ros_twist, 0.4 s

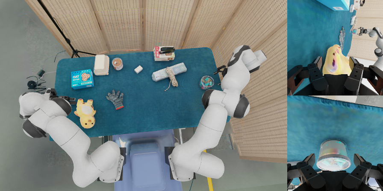R 573 -572 85, -14 56 -82, -98 -22 1, 85. L 413 547 65, 5 -94 -32, 11 -32 94, 61. Camera 75 20 1170, 32 -1 -95, -2 -100 0

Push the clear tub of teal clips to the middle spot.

right_twist: {linear: {x: -0.003, y: 0.022, z: -0.105}, angular: {x: 0.00, y: 0.00, z: 0.00}}
right_gripper: {position: 0.085}
left_twist: {linear: {x: 0.001, y: 0.025, z: 0.121}, angular: {x: 0.03, y: -0.31, z: -0.11}}
left_gripper: {position: 0.085}
